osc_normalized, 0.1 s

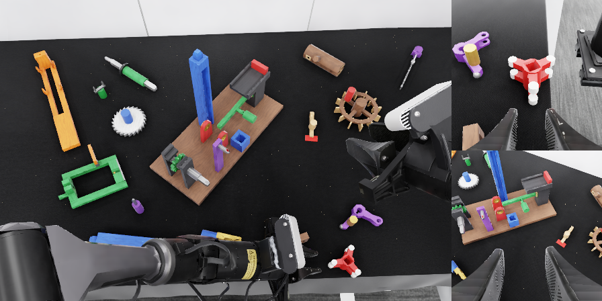R 222 -177 298, 68 41 -61, 51 -86 -2, 32. L 130 -139 36, 5 -85 -53, -100 -5 -1, 22. Camera 2 -3 704, 47 0 -88, -4 -100 -2

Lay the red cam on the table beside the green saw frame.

[0.000, 0.000, 0.000, 0.000, 0.000, 0.000, 0.34, 0.001, -0.014, -0.009, 0.000, 0.000, 0.000, 0.56]
